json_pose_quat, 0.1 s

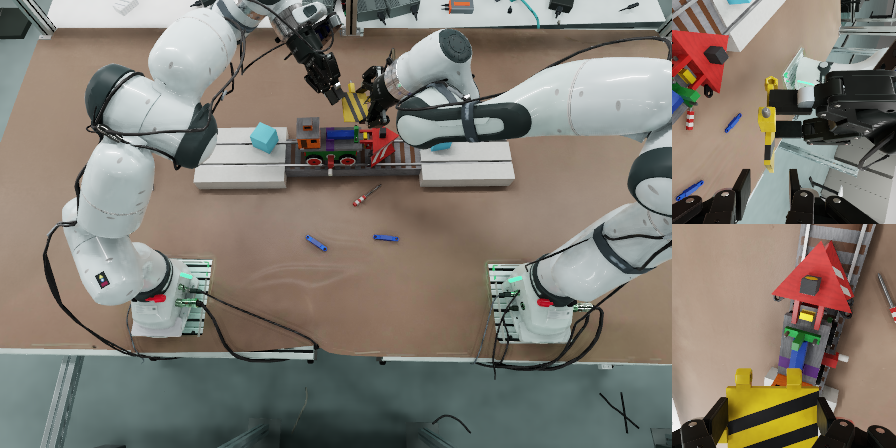R 408 -28 301, 27 45 -85, -92 -12 -36, 75. L 414 37 334, -68 -54 -50, -26 -45 85, 35. Camera -248 14 1157, 36 2 -93, 1 -100 -2
{"right": {"position": [0.408, -0.028, 0.301], "rotation": [0.271, -0.748, 0.605, 0.037], "gripper": 0.075}, "left": {"position": [0.414, 0.037, 0.334], "rotation": [0.429, 0.810, -0.302, -0.261], "gripper": 0.035}}

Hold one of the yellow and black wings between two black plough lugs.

{"right": {"gripper": 0.035}, "left": {"position": [0.403, 0.034, 0.328], "rotation": [0.430, 0.813, -0.302, -0.249]}}
